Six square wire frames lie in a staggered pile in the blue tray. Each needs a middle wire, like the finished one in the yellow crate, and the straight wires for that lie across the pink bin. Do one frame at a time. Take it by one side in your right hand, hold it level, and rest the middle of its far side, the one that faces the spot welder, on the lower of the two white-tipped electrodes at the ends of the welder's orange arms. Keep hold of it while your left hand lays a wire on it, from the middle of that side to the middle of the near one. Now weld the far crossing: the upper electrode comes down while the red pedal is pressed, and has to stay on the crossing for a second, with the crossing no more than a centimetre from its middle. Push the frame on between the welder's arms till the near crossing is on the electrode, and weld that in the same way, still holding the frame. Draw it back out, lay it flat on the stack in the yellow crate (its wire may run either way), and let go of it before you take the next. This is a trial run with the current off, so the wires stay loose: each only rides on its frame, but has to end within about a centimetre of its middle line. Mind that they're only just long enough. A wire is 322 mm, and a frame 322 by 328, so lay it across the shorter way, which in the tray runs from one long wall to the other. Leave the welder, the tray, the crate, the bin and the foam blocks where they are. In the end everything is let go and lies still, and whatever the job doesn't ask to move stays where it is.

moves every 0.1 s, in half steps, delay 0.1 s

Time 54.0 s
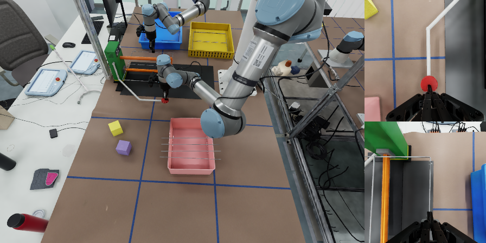C555 R450723568501600499506501600004 L480738460500600500506500600000

R594486498 L535362419
R644494495 L554376381500498500500
R682498492 L567394353
R708500491 L579428330500496500514
R722500490 L586454318500494500505
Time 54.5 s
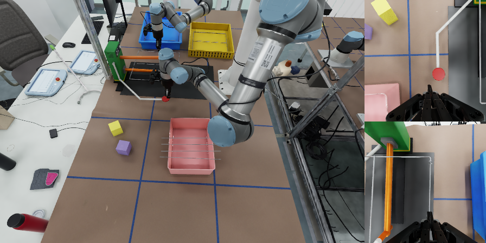C555 R469722566501600498506502600004 L487721444500600500506500600000

R730500491 L590472311500494500508
R732500491 L591484309500492500508
R734500491 L593488307502494500505
R734500491 L593490305502494500500
R730498491 L593492305502494500508
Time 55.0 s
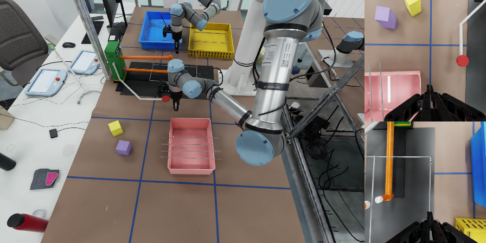C555 R503722564501600498506502600004 L500719415500600500502500600008

R728498492 L593492305500494500506
R695498523 L588492315500494500507
R663498554 L585492328500494500505
R620498610 L568494361500494500505
R588498655 L555494393
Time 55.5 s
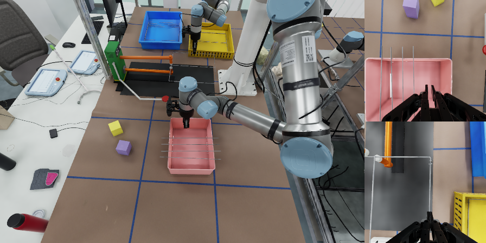C555 R533722567501600499506501600004 L513719387500600500499500600014

R563498691498502500496 L536494431
R549498712 L521494460
R544496723498504500496 L510496479
R542494727498506500496 L505496490
R546494727 L502496496
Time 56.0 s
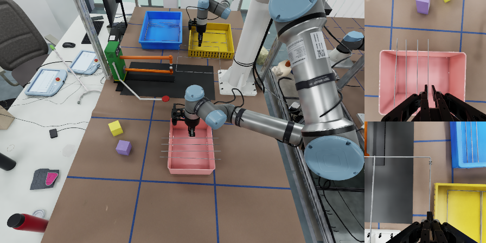C555 R542722597501600498507502600004 L517718379500600500498500600017

R552494726 L502496498
R558494726
R564494725
R570498725
R574502722
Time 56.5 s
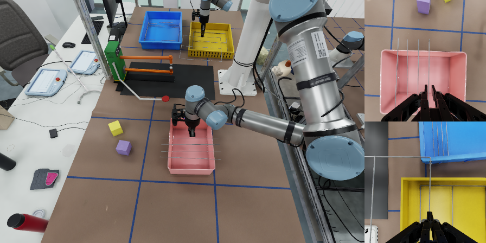C555 R551722631501600497509503600004 L518718378500600500497500600017

R578512724
R580520722502498500496
R582526722
R582530722
R580534718
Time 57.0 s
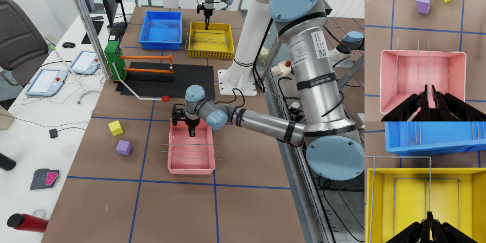C555 R562725664502600498508502600004 L518718378500600500497500600017

R579536712500498498496
R566562673
R552588634
R534594587
R519590553
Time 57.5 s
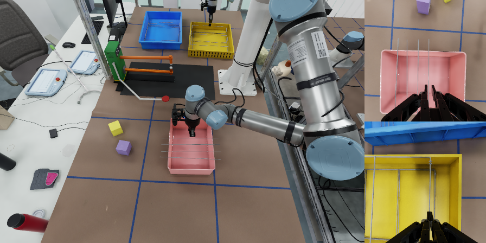C555 R571733689502600498507502600004 L518718378500600500497500600017

R508566525
R503542512
R502522504
R500510502
R500504500
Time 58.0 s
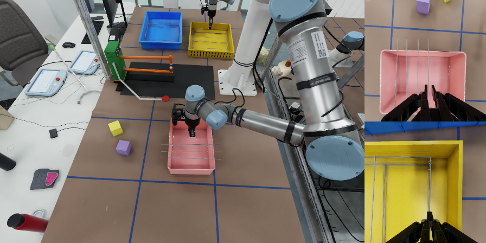C555 R573743693503600498507502600004 L518718378500600500498500600017

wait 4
R500514500
R500528500
R500540500
R500548500500500502496
R500540500
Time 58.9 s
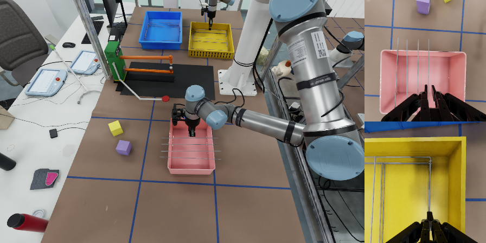C555 R573746693502600497507502600004 L518718378500600500497500600017

R500528500
R500516500500500500514
R500508500500500500510
R500502500500500500510
R500500500500500500510
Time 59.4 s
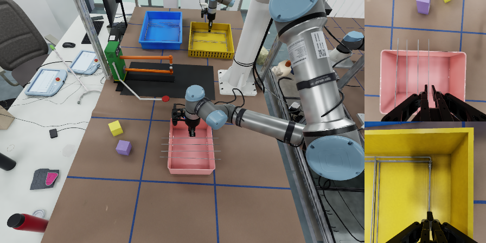C555 R573750693502600497507502600013 L518718378500600500497500600017

R500484500
R500468500
R496424502
R493384507
R454376520
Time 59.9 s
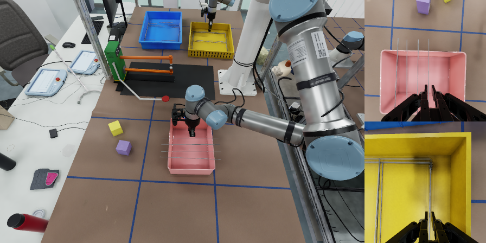C555 R573745693501600497507503600014 L518718378500600500497500600017

R419380533502498500500
R372412550
R335440559
R309464565500498502500
R293476571
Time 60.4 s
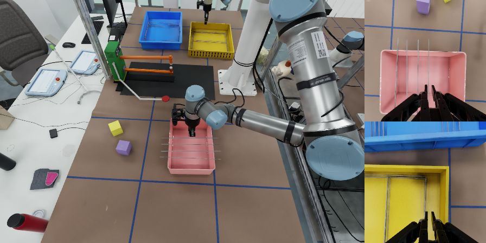C555 R556732699502600499506501600014 L518718378500600500497500600017

R286484575498498502500
R284488578498496500500
R282490578
R282490578500496500500
R282490578
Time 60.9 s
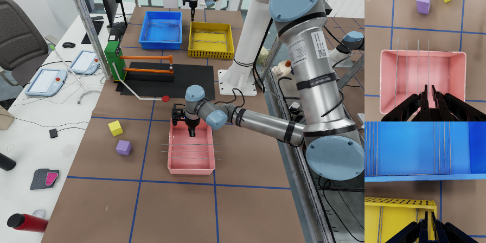C555 R527731710501600499504501600014 L518718378500600500497500600017

R282490578
R282492578500498502500
R282492580
R282496578500496502500
R284500578
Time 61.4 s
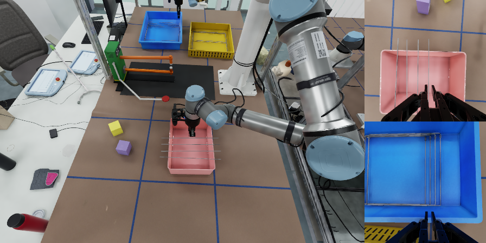C555 R490731722500600499503501600014 L518718378500600500497500600017

R302528572
R321554564
R366562548
R405564535
R442546521
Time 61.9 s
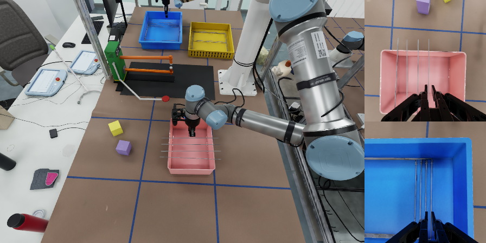C555 R464737732500600500501500600014 L518718378500600500497500600017

R469530513
R484518505
R494508503
R498504502
hold
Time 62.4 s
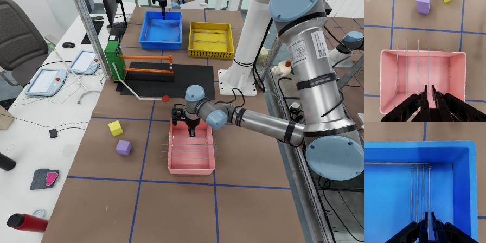C555 R460741733500600500502500600014 L518718378500600500497500600017

hold
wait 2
R502508500 L500512500
R502518502 L500526500
R502538502 L498548498
R502554502 L498568498
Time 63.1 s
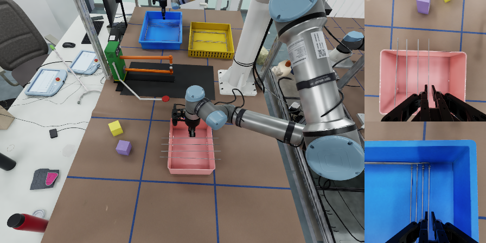C555 R460742734500600499502501600014 L518719378500600500497500600017

R500556502 L498566500
R500552502 L498562500
R500536500 L500544502
R500522500 L500528502
R500512500 L500516502
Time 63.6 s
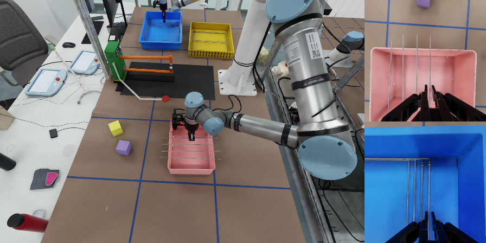C555 R460749734500600499502501600014 L518728378500600500497500600017

R500506500 L500508502
R500502500502500500486 L498504502500502500483
R500500500502500500486 L498500502500502500483
R500500500502500500486 L498500500500502500483
hold
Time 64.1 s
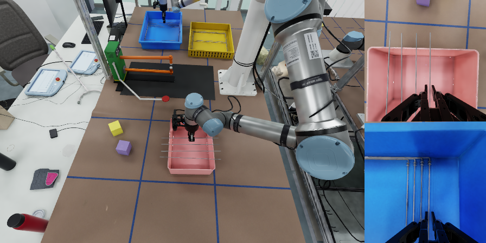C555 R460750734500600500501500600004 L518729378500600500498500600011

R502488500 L500488500500500500490
R502476502 L500478500
R502444502 L500454500
R500412504 L502432500
R500386504 L502432498
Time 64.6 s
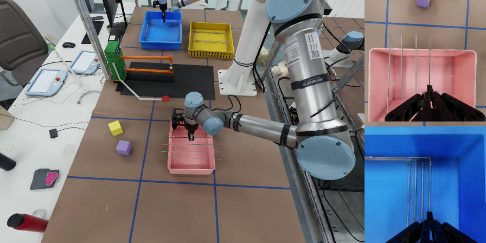C555 R460746734500600501501499600004 L517726378500600500498500600004

R502370502 L502436498
R502386502 L502454500
R502404502 L502470500
R502436502 L502482500
R502460502 L502490500
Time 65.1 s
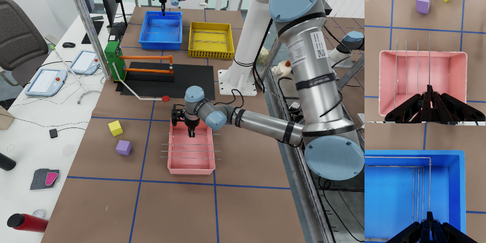C555 R460730733500600501501499600004 L517718378500600500498500600004

R502478502 L502494500
R500488504 L502496500
R500494504
R500496504
R500496502
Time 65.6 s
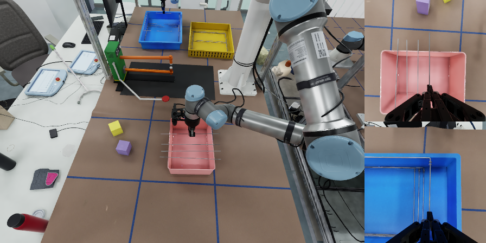C555 R460728734500600501501499600004 L518717378500600500498500600004

hold
hold
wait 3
R509498487
R516494474
R540484436500498500496
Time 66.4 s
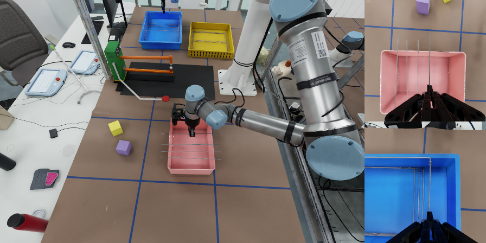C555 R460727733500600500502500600004 L518717378500600500498500600004

R561476400500496500496
R584472362
R600470336500494500496
R612476319500494500496
R619482309500492500496
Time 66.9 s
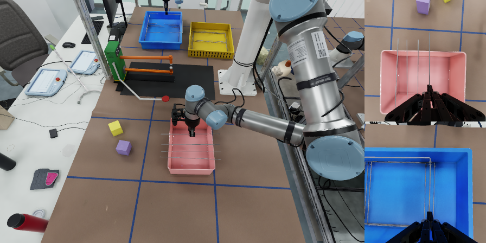C555 R471723715500600500500500600004 L518718378500600500498500600004

R623488304500492500496
R625492300500492500496
R625496300500494500496
R625498300500494500496
R623498300500494500496 L501500514
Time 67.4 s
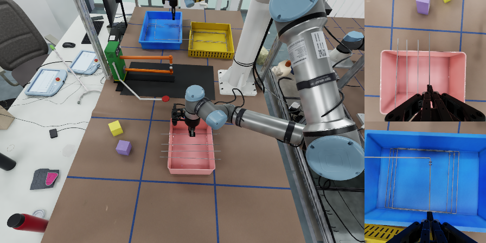C555 R489722686500600500496500600004 L518718378500600500498500600004

R623500298500494500496 L502500528
R620500296498494500496 L504498568
R620500296 L505496606500502502497
R620500296 L507494648
R618498297500496500496 L510494680500504502497
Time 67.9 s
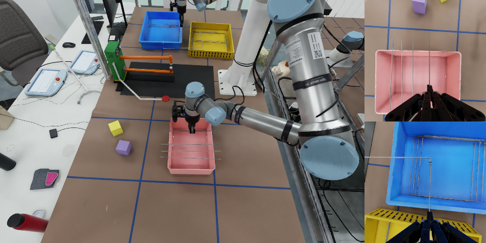C555 R507722655500600500493500600004 L518718387500600500498500600004

R616498295 L512494702
R614498293500500500496 L513494712500506500497
R608500290500504500496 L513492718
R603500286 L514492720500506500497
R593500283498510500496 L514492722
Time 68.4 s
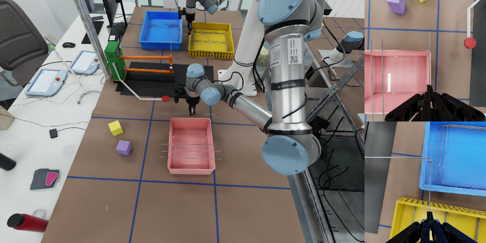C555 R524722624500600500493500600004 L519717418500600499501501600004

R585498280498512500496 L514492722502506502497
R570498275498514500496 L516492721
R560498272500516500496 L516490721
R542498271500516500496 L516492721500504500497
R526498271500516500496 L514494722
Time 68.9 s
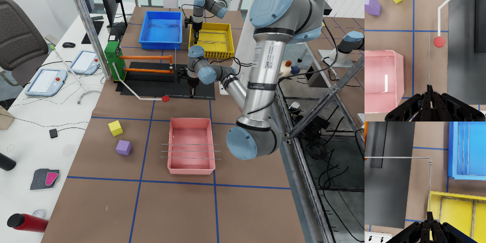C555 R535721591500600499500501600004 L521716451499600500503500600004

R498500301500512500496 L514496722500504500497
R475500332500510500496 L514496722500504500497
R460502385500506500496 L514506720
R449502428 L516516719500504500497
R458502462 L515528715
